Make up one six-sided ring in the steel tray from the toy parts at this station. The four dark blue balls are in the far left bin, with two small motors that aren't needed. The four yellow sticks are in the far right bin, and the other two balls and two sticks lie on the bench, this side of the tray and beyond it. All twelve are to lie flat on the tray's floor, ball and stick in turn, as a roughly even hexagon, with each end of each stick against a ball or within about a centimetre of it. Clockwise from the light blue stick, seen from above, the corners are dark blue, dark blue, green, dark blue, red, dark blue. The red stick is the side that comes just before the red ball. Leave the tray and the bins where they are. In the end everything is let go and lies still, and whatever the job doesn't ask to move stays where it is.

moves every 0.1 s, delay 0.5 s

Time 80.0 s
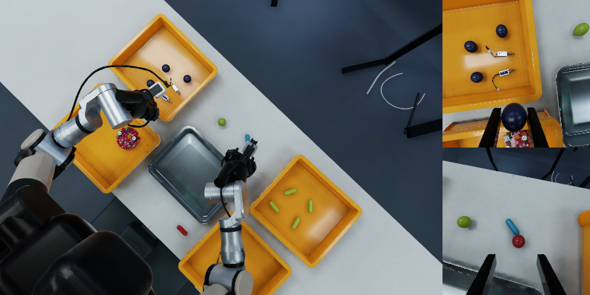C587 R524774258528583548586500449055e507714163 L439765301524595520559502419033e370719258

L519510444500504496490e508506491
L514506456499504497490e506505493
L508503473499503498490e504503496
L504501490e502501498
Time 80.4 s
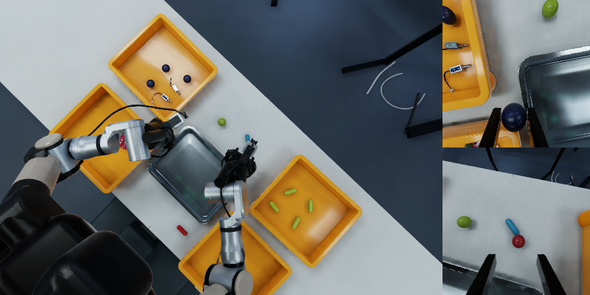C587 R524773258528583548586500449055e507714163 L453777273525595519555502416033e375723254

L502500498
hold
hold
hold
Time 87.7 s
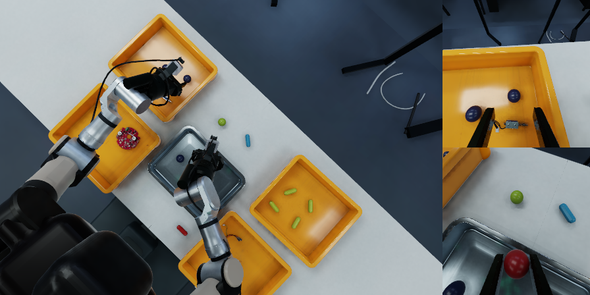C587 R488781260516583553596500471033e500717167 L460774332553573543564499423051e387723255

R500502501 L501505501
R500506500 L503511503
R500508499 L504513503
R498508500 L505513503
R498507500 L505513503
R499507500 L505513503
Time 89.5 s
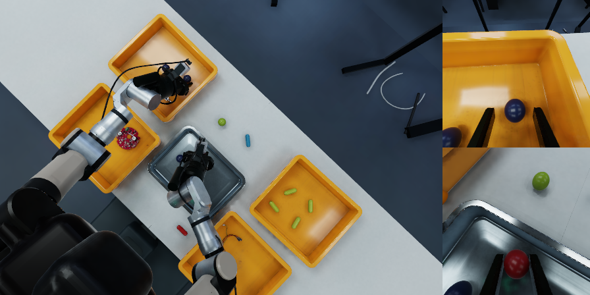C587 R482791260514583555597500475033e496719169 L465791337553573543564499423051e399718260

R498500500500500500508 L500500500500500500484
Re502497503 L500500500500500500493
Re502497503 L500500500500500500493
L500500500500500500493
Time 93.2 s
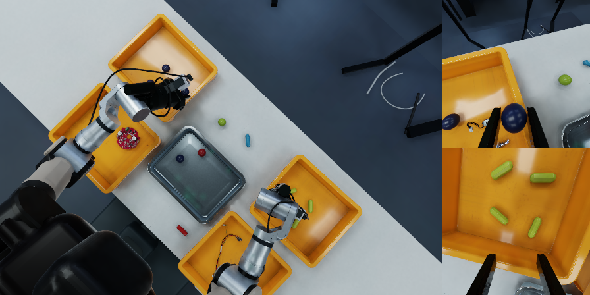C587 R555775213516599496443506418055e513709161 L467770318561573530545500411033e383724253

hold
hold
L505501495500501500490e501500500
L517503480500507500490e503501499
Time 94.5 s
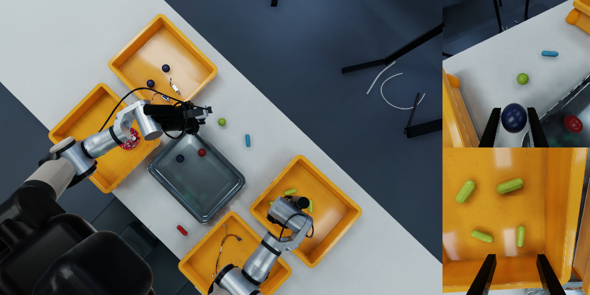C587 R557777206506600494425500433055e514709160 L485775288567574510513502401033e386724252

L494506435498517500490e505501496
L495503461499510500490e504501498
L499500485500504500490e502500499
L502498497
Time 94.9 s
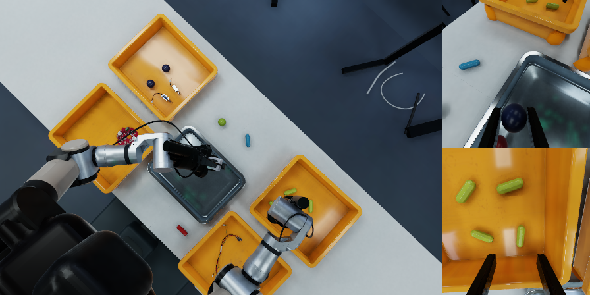C587 R557777206506600494425500433055e514709160 L495781239564574477465500406033e390725250

L502498499
L502498499
L502498499
hold
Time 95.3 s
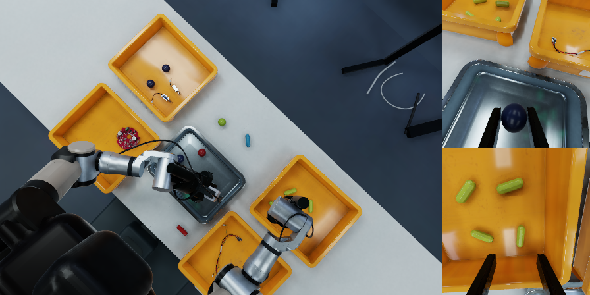C587 R557777206506600494425500433055e514709160 L492783221558574466450499413033e392726249

hold
hold
hold
L500505500
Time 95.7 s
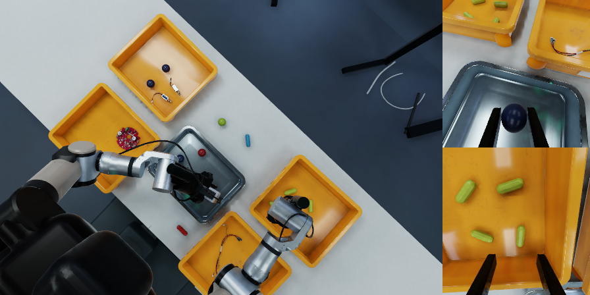C587 R557777206506600494425500433055e514709160 L493783221558574466450499413033e392726249

L500510501
L499514500
L499514499
L499514499
L499514499
L499513498
L500513499
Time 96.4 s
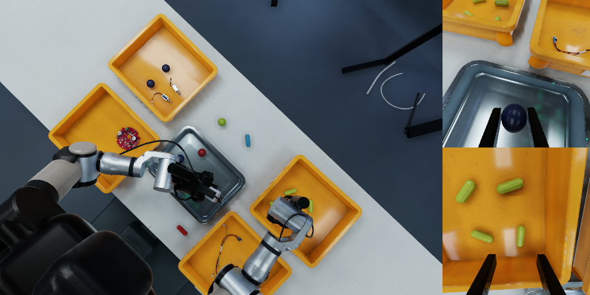C587 R557777206506600494425500433055e514709160 L493785222559574466450500413033e393726248

L500510499
L499506499
L499503499499500500514
L499502499499500500511
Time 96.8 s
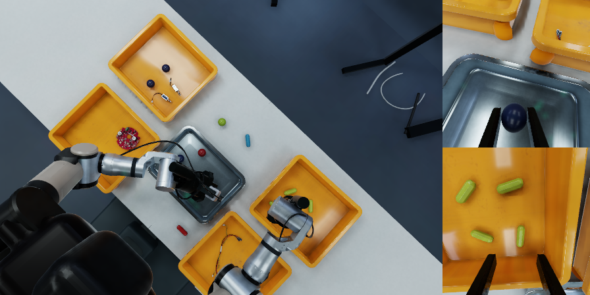C587 R557777206506600494425500433055e514709160 L493791222559574466450500413033e393726247

L500501500500500500507
hold
hold
hold
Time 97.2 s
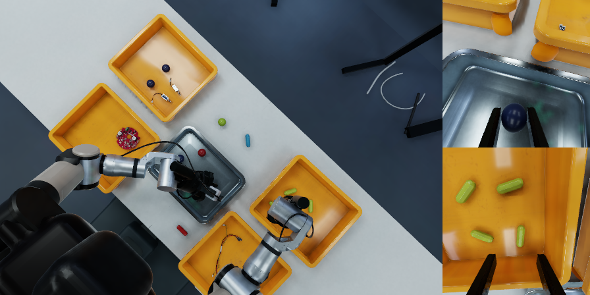C587 R557777206506600494425500433055e514709160 L493793222559573466450499413034e394727246

L500490500
L500480500
L498464504501497501500
L495453508502493502500
L491450518502491502509
L485455526502490504509
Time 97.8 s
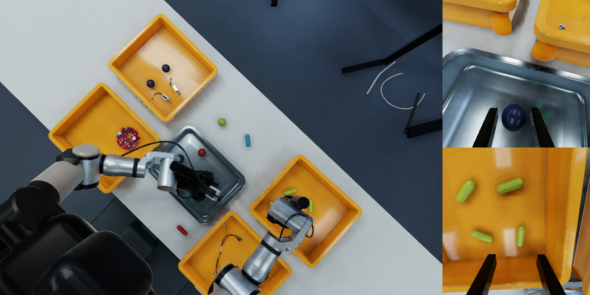C587 R557777206506600494425500433055e514709160 L493793221559573466450499413043e394727247

L484466530503490504505
L485472528502492502500
L490487517501496502500
L497496506
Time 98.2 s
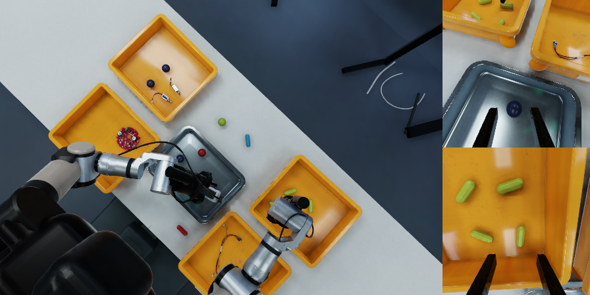C587 R557777206506600494425500433055e514709160 L492777223559575470456498410044e391726249

hold
hold
hold
L498503509501498501500e499500501
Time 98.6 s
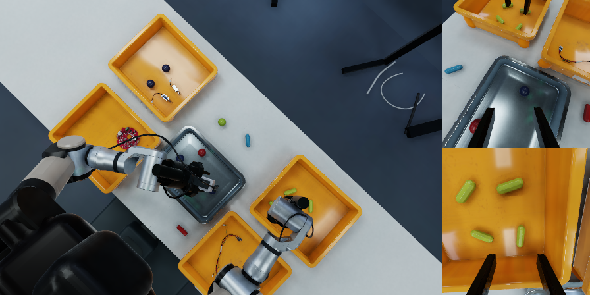C587 R557777206506600494425500433055e514709160 L486764234558579480468499405051e386724253

L496510536503492505500e498497504
L489518573505483509500e498494510
L479521604506476513500e498491514
L464520623505470515500e498489517
L448514629503466515500e497486519
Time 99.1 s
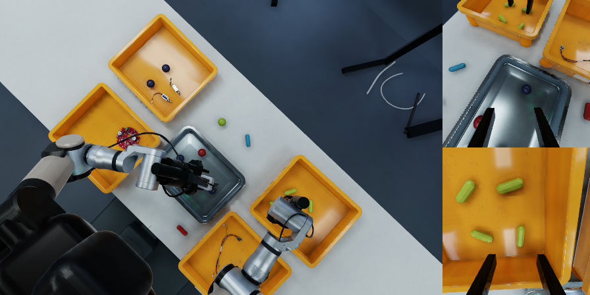C587 R557777206506600494425500433055e514709160 L486764234558579480468499405051e386723254

L432508624500463515500e496485520
L423502609497463513500e497484519
L421498589495465511500e496485517
L425496566493468508500e496485515
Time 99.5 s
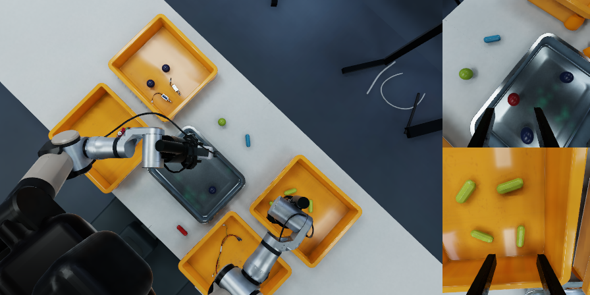C587 R557777206506600494425500433055e514709160 L477772272546589502500502400051e385720259

L436495546492473505500e496487513
L452496529493480503500e497490509
L472497515496488501500e498494505
L489498506499495500500e498498502
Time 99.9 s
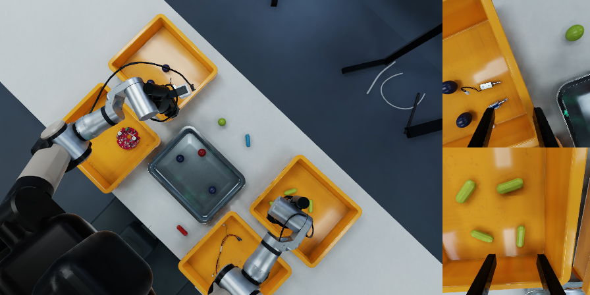C587 R557777206506600494425500433055e514709160 L447775317522596516549504413051e384715266

L496499502
L498500501
L499499502
L499499502
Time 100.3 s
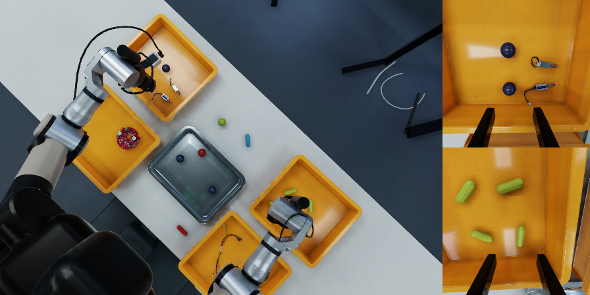C587 R557777206506600494425500433055e514709160 L428773329513598512571499430051e383711270

L499499501
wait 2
L499506501
L500511501
L501515500
L502515499
L502515499
L502515499
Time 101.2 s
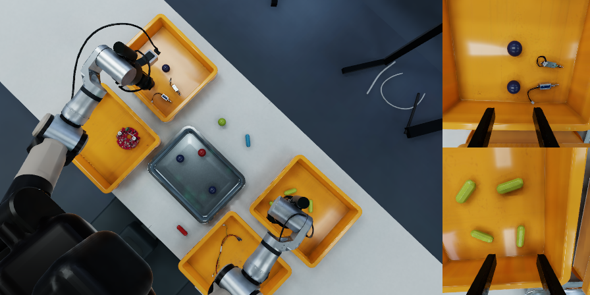C587 R557777206506600494425500433055e514709160 L426774331513598512573499432051e383710270

L503515499
L502515500
L503514500
L502514499
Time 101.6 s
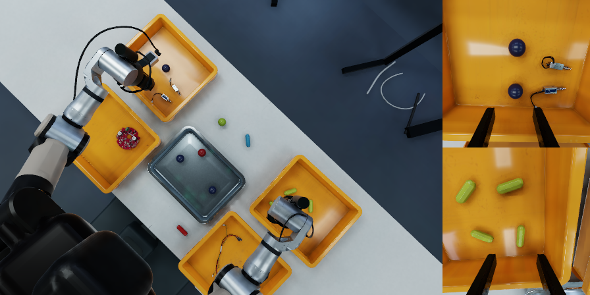C587 R557777206506600494425500433055e514709160 L426779331512598512573499432051e384711270

L503515499
L502515499
L503514499
L503515500
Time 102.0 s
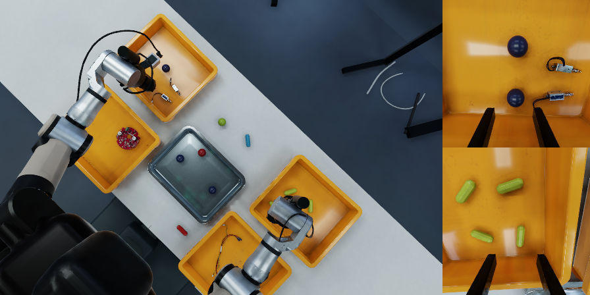C587 R557777206506600494425500433055e514709160 L426785331512598512573499432051e387711270

L503511499
L503506499
L502503499500500500474
L502501499500500500474
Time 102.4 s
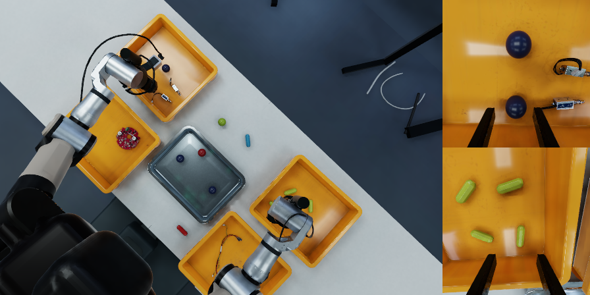C587 R557777206506600494425500433055e514709160 L426791332512598512573499432051e390710270

L502501499500501500485
L501501499500501500493
L501501498500500500493
L501500498500500500493
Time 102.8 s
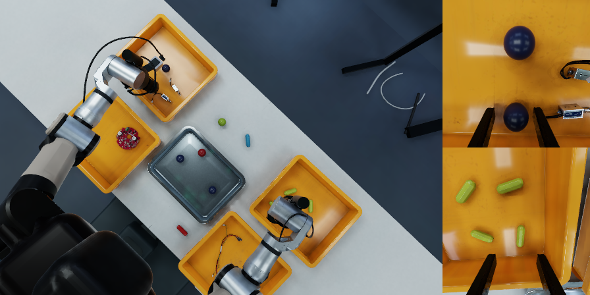C587 R557777206506600494425500433055e514709160 L427794332512598512573499432041e392710270

L500491498
L499482499
L500469493500502500490
L502461485500504500490
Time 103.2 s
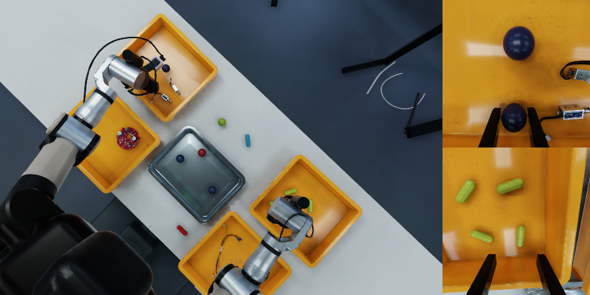C587 R557777206506600494425500433055e514709160 L427794332512598512573499432033e392710270

L507462475501506500490
L509467469501507500490
L512470464500508499490
L513471462500508499490
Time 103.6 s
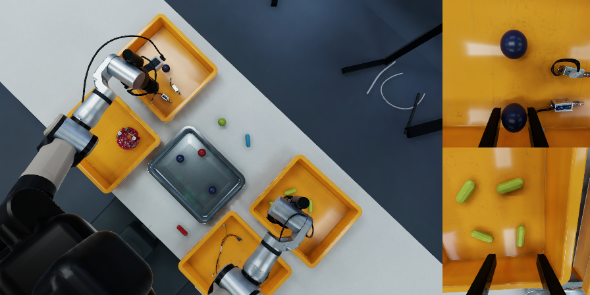C587 R557777206506600494425500433055e514709160 L428789330512599512573499431033e389711269

L512476466500507500490
L510480471500506500490
L506489484500503500490e492495504
L502497495e493494506
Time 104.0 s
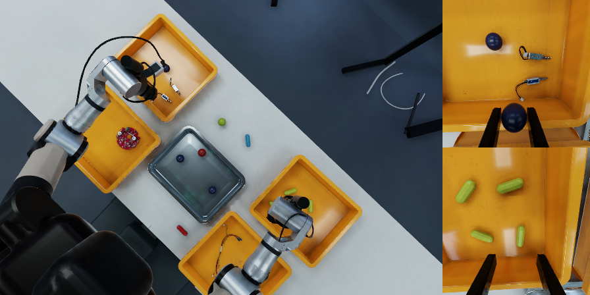C587 R557777206506600494425500433055e514709160 L432772318514598511565499424033e381715265

L497499501
hold
hold
hold
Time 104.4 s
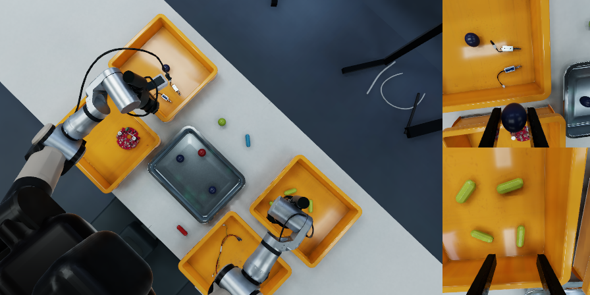C587 R557777206506600494425500433055e514709160 L436764307515598509559499420033e378716263

hold
L503501497e501500500
L511507487499502501490e505502498
L522513473498504502490e511505496
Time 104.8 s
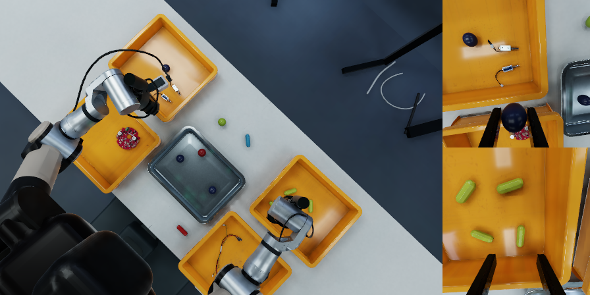C587 R557777206506600494425500433055e514709160 L436764307514598510559499419033e377715264

L533518458498506502490e517508493
L539521446498509502490e520510490
L543522435499511501490e523510488
L544521426499512501490e525510487
L541518418499513500490e527509485
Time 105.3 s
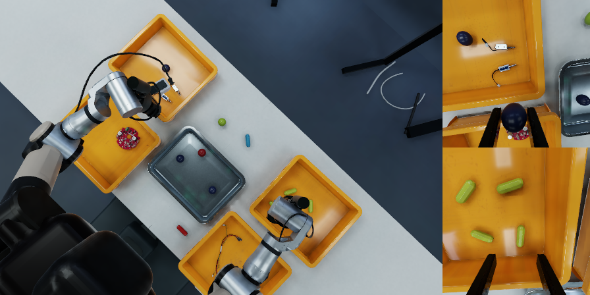C587 R557777206506600494425500433055e514709160 L438766303513599509558499419033e378716264

L537514415500514499490e527508484
L530512414501514499490e526507483
L523508416501514498490e525505483
L516505422501514497490e522504485
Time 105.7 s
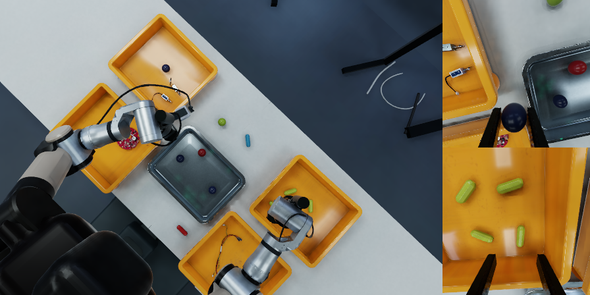C587 R557777206506600494425500433055e514709160 L453775280511599505549499413033e386719260

L510503432501512497490e519503486
L505502444500510497490e516502488
L502501459500508498490e511501491
L501500476501505499490e507500495
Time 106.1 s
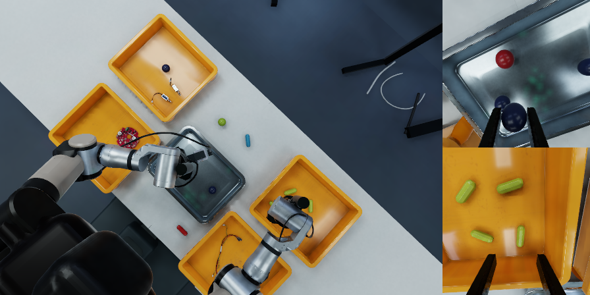C587 R557777206506600494425500433055e514709160 L468782241513599503530499405033e398723253

L501499490e503500498
L501499498
hold
hold
